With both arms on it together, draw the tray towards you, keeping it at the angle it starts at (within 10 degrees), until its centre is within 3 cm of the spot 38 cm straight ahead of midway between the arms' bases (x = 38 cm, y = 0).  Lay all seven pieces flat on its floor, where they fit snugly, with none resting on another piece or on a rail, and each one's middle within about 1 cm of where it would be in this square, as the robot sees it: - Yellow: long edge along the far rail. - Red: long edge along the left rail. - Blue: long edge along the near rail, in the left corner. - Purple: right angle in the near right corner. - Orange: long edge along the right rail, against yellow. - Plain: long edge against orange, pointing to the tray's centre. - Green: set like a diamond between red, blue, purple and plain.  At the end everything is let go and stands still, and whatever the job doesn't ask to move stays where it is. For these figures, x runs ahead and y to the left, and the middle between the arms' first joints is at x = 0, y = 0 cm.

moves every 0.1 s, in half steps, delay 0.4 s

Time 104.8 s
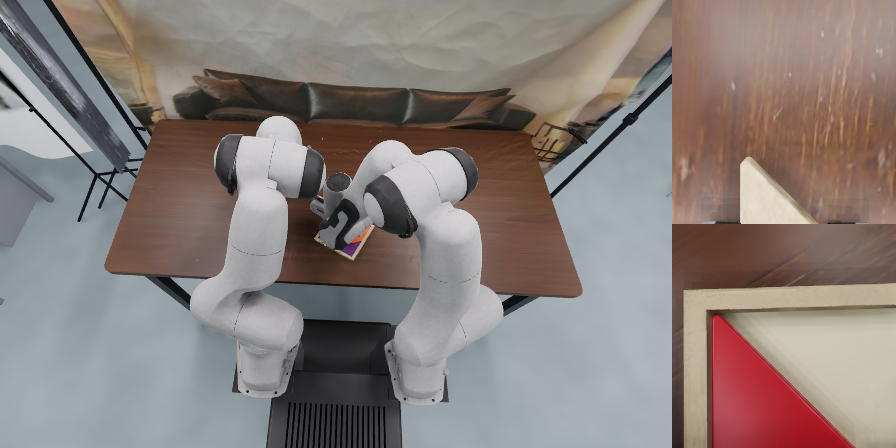C561 R510779400502600505585501447078e544636343 L456781436500600500496500600032e473645361

R501492498 L500498500
R503472499 L500494500
R503454499500502500500 L500490500
R518426500500506500500 L500480500
R532402499497510501500 L500470500
R564394495496518500500 L505456496500496500500
R588394492496522500500 L508444493500494500500
R618416490496528498500 L526432480498486499500
R637438488496530498500 L544426464496478500500
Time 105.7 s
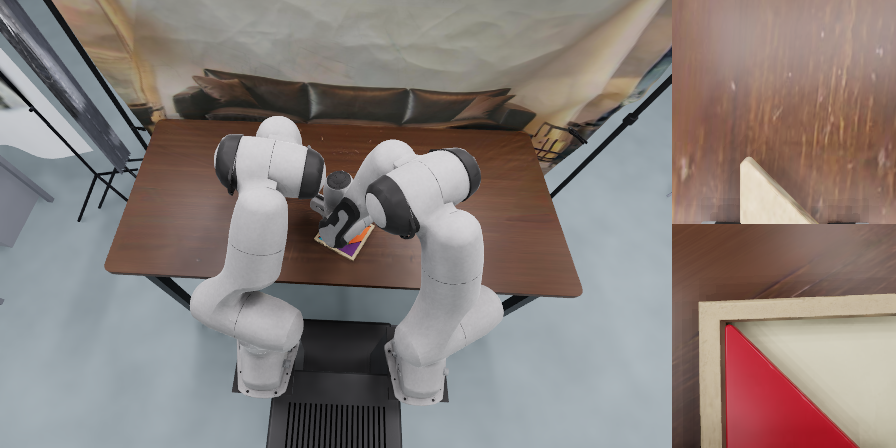C561 R511773402501600506583503444078e547632340 L456781436500600501496499600032e473644360

R659462489496534500500 L569422446495468502500
R672476491496538500500 L587422433495460502500
R682482493495540502500 L607424416495454502500
R683484496495540502500 L617428405494452503500
R674484499496538503500 L627436395494448503500
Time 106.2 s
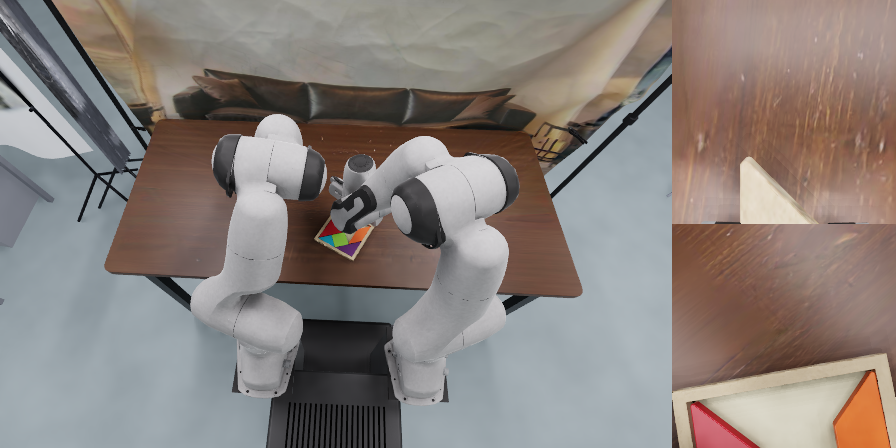C561 R533762404501600504571502430078e557626333 L461772435501600502485498599032e475639354

R666484499497538501500 L633442389494446503500
R646482497496536503500 L634452387495444504500
R630484498496534503500 L634460387495444504500
R602484499496530503500 L626468392495444504500
R582484502496526503500 L619476397496446503500
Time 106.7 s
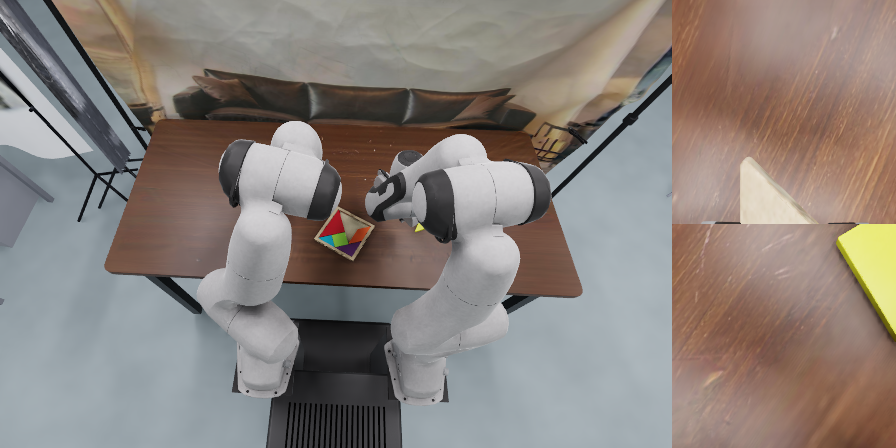C561 R567762407502600502551501414078e566624332 L485763421500600501455499589032e482631340

R554486505496518503500 L604482410496450503500
R534488504495514504500 L592484419495452504500
R516490504496508503500 L570486435495458504500
R505492503496504503500 L556486446497464505500
R502494501 L534486461497472505500
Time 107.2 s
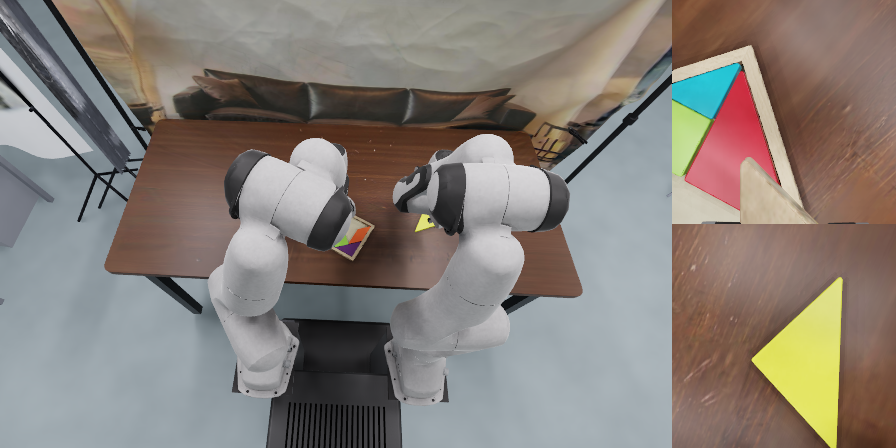C561 R586761406502600502536502407078e571624332 L509760405500600500430500571032e485626329

R500494500 L518484469497478505500
R500494500 L504486479495486504500
R500494500 L495486484496492503500
R499494502 L493486487496496503500
R499494502 L493486487
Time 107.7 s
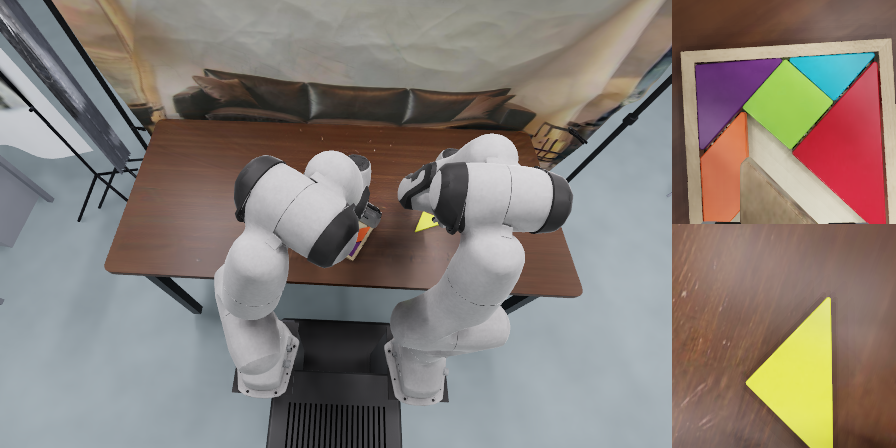C561 R588761407501600502533502406078e571624331 L522760397500600499417500555032e488626325

R500496500 L494486486
L496486487
L496486487
L498488490
L499492493
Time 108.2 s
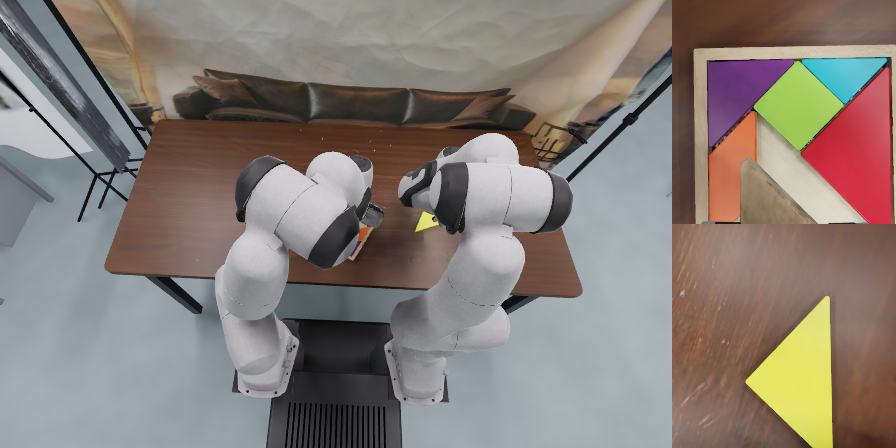C561 R588760407500600501532501405078e571624331 L522760397500600499415501553032e488626324

L500498496
hold
hold
L500504504
L500502504
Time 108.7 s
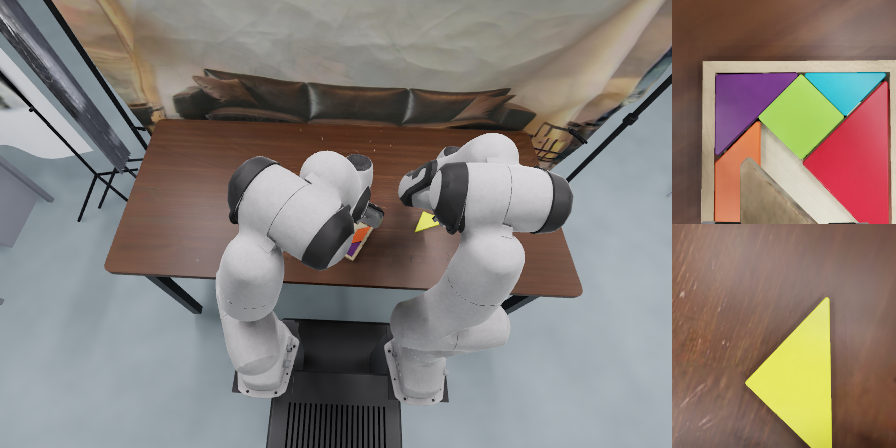C561 R588760407500600501532501405078e571624331 L521758395499600497415501552032e486624323

L500502504
L500502504
L500502504
L500502504
L500502504
L500502504
L502502505
L503502504
L503502504
L503502504
L503502504
L503502504
L501504503
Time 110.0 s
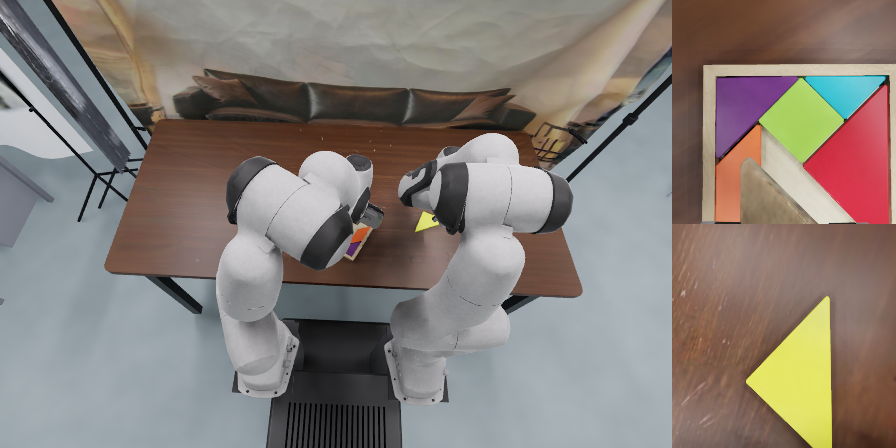C561 R588760407500600501532501405078e571624331 L521758395499600497415501552032e486624323

L501504503
hold
hold
hold
hold
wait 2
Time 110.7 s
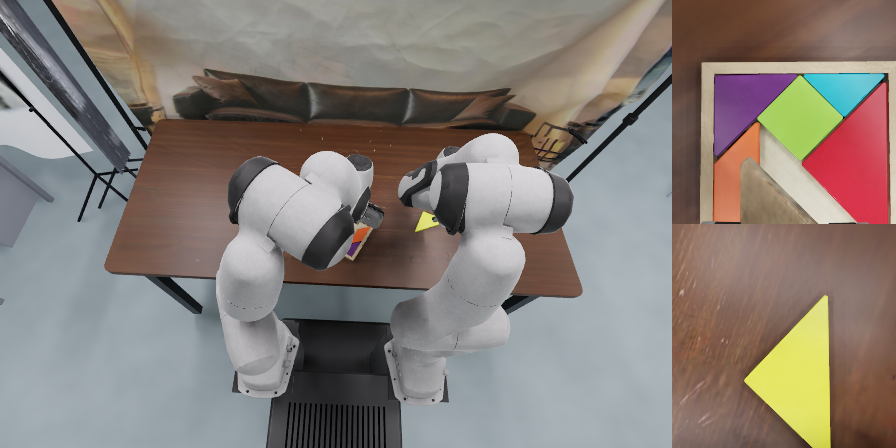C561 R588760407500600501532501405078e571624331 L521759395499600498415500552032e487625323

R504504502 L501502498
R505506503 L500506500
R511518506 L502518501
R515530506 L501530503
R520548508 L500546504
R526562511 L499556506
R528574515 L497562510
R527580517 L498564512
R521576520 L498558512
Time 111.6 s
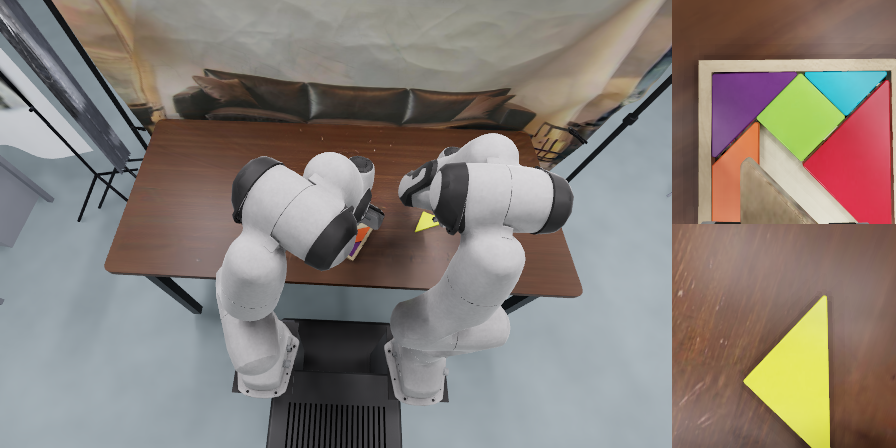C561 R588762406500600501532501405078e572625333 L521762395498600498415499552032e490627325

R513572523 L499552511
R508562524 L500542509
R506554523 L500534509
R506546523 L500526509
R506540523 L500520509
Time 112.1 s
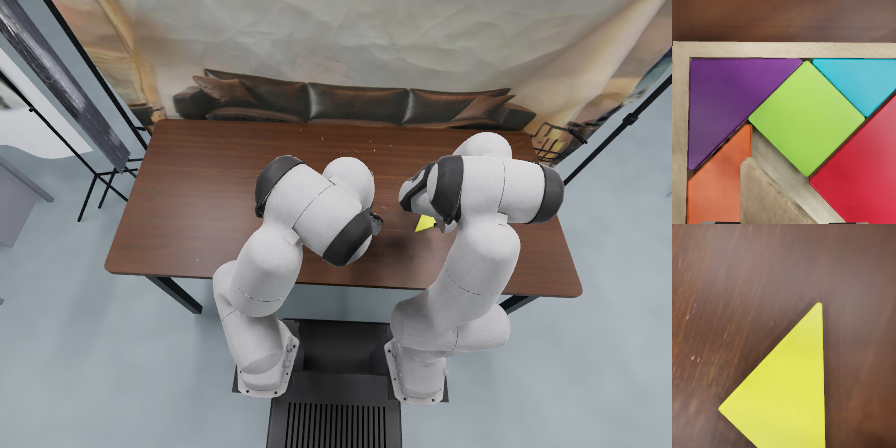C561 R591770405501600500532500405078e572628339 L521772395497600498415498552032e496631329

R507536522 L500514509
R505534521 L499512506
R505534521 L499510506
R505534521 L499510506
R505530521 L499508506
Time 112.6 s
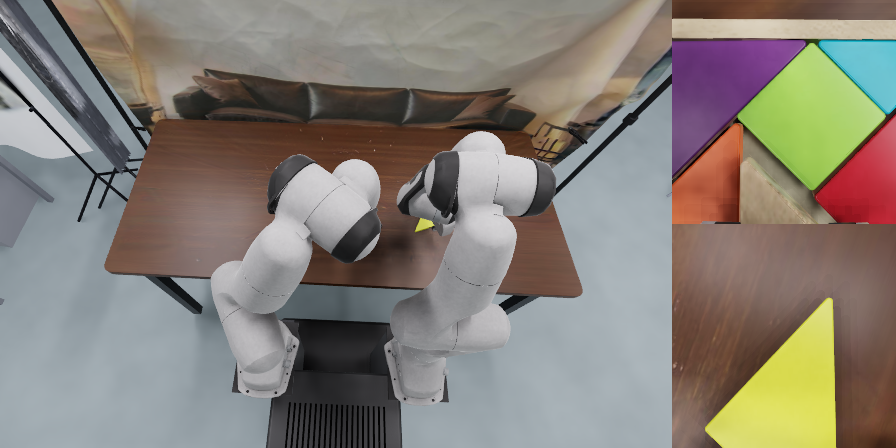C561 R591775406501600500532500405078e573632344 L521777395496600498415498552032e500635332

R506528519 L498506508
R504526518 L498504508
R504524518 L499502506
R503522520 L499500506
R503522520 L499500506
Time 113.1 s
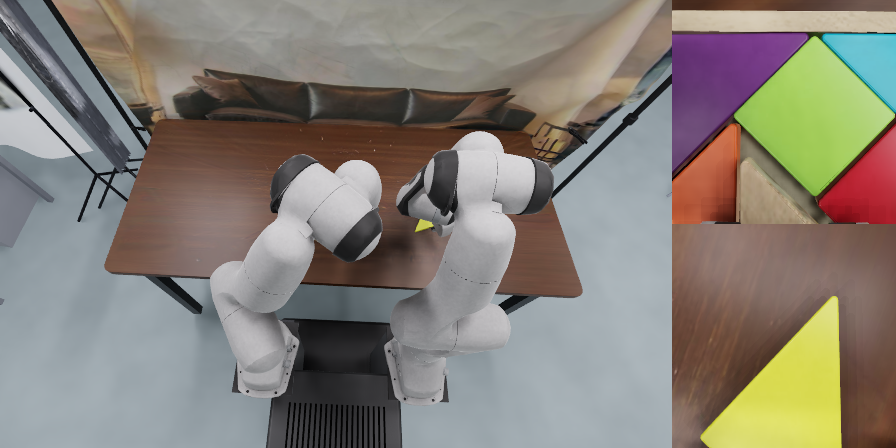C561 R591777406501600500532500405078e573633345 L521779395496600498415498552032e500636333

R505522516 L499500506
R505518512 L498500504
R503510506
hold
R497496501
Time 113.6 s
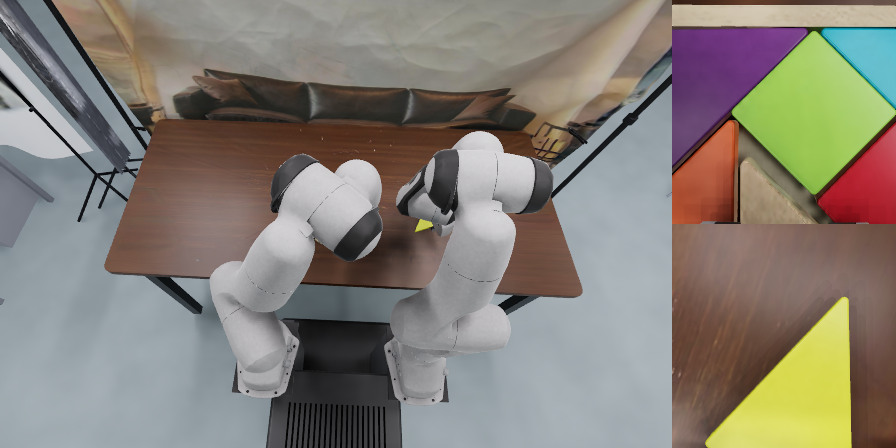C561 R592779408500600501532501405078e574634347 L521779396498600498415500552032e500636333

R496492498
R497492496
R499492497
R499492497
R499492497
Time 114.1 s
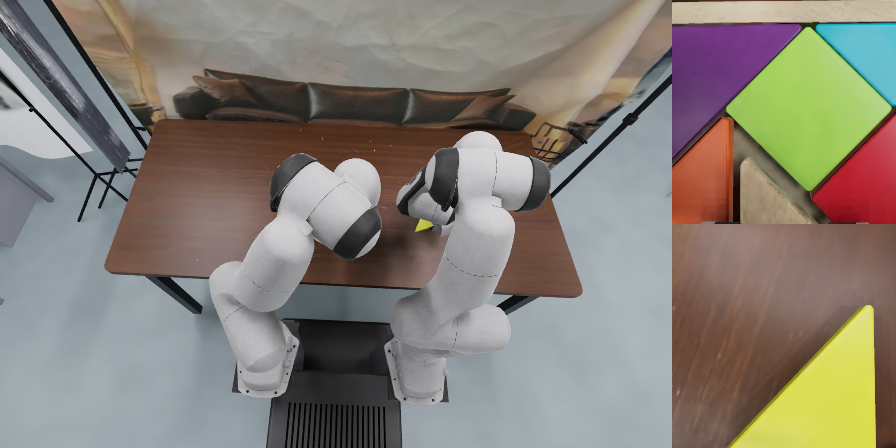C561 R592781409500600501532501405078e575636349 L521779396499600498415500552032e500636333

R499492497
R497492496
R498494495
R498496495
R497498492
R497500492
R497500492
R498500495
hold
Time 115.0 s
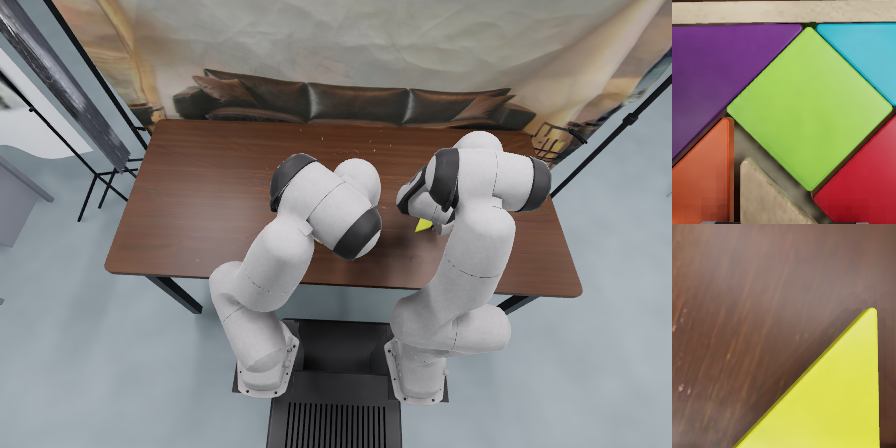C561 R592780409500600501532501405078e575636349 L521779396499600498415500552032e500636333

hold
hold
hold
L499500497
L500502496
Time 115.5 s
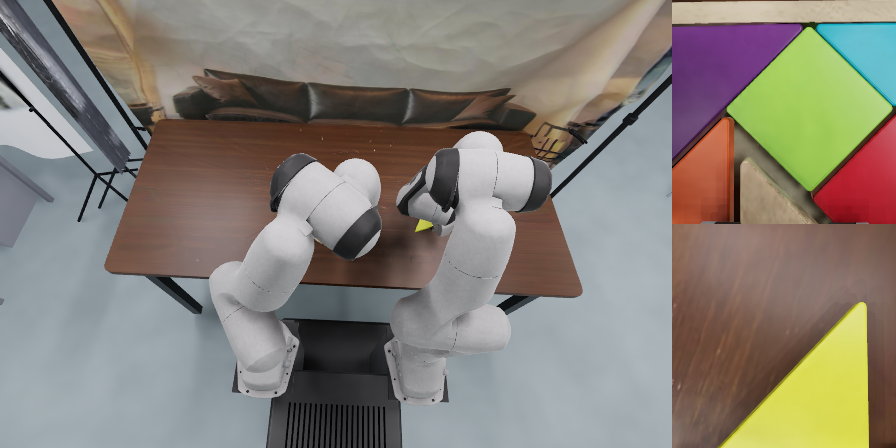C561 R592780408500600501533501405078e575635348 L521779396499600498415500552032e500636333

R502502501 L499502493
R502504501 L497504492
R502504501 L498504490
R502506501 L498504487
R502506501 L498502486
R502508501 L498502483
R502508501 L498500483
R502510501 L496500482
R502510501 L496498482
R502512501 L496498482
R502512501 L496498482
